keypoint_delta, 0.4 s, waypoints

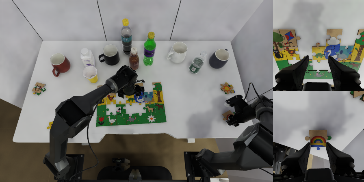R 481 813 196, 0 100 0, 89 0 46, 48. L -31 808 323, 1 100 0, 100 -1 6, 59. Camera 850, 0 92 40, 100 0 0

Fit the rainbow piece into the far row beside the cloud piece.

R371496553502500509499501490 L344500517502501493492500510
